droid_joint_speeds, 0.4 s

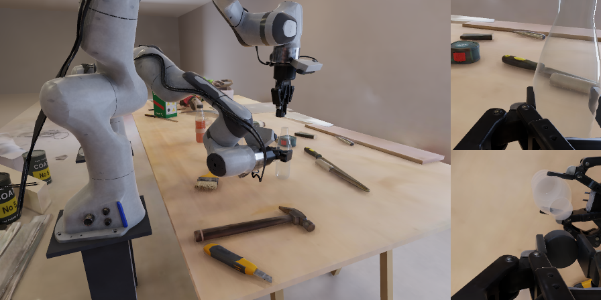R joints -52 21 67 -112 -22 119 -98, 579 -204 251, -1 0 -100, -86 -52 1, 32. L joints -75 67 23 -70 70 111 45, 587 -227 109, 92 37 -12, 38 -92 3, 53. Camera 33 -1018 450, 35 87 -34, 93 -37 0

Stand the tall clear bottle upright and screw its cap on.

[0.00, 0.00, 0.00, 0.00, 0.00, -0.01, 0.00, 1.00, 0.00, -0.01, 0.00, -0.02, 0.01, 0.02, -0.01, 0.86]
